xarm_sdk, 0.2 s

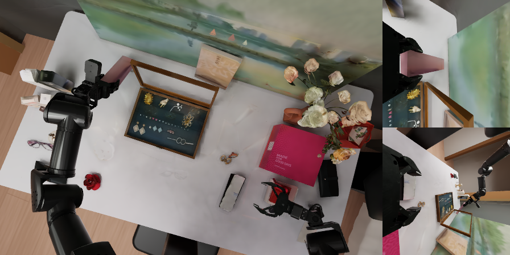R 301 -182 179, 0 92 -39, 100 -2 -7, 85. L 518 560 164, 59 3 -80, 3 -100 -1, 63. Camera 393 138 1171, 6 3 -100, 36 -93 0
right.set_servo_cartesian([301.2, -182.4, 179.3, -170.2, -66.6, 79.6])
right.set_gripper_position(674)
left.set_servo_cartesian([517.8, 559.9, 164.1, -179.5, -36.4, 1.6])
left.set_gripper_position(501)

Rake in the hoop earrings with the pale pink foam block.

right.set_servo_cartesian([301.0, -182.2, 179.2, -170.2, -66.6, 79.7])
right.set_gripper_position(682)
left.set_servo_cartesian([542.6, 559.5, 152.0, -179.7, -36.5, 1.8])
left.set_gripper_position(187)
